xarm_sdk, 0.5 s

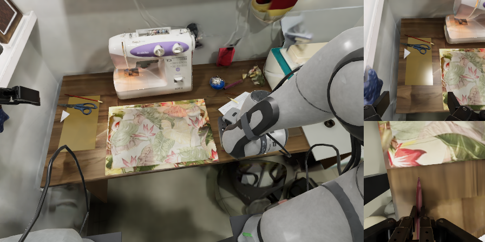R 331 -289 13, 0 -1 -100, 100 -10 0, 9. L 352 354 392, 48 -2 -88, -2 -100 1, 88. Camera -18 6 817, 54 -9 -84, -13 -99 3
right.set_servo_cartesian([330.5, -289.4, 13.0, 179.9, 0.3, 84.5])
right.set_gripper_position(83)
left.set_servo_cartesian([351.6, 353.9, 392.1, 179.2, -28.6, -0.6])
left.set_gripper_position(850)

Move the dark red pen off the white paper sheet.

right.set_servo_cartesian([329.4, -289.4, 14.0, 180.0, 0.3, 84.3])
right.set_gripper_position(252)
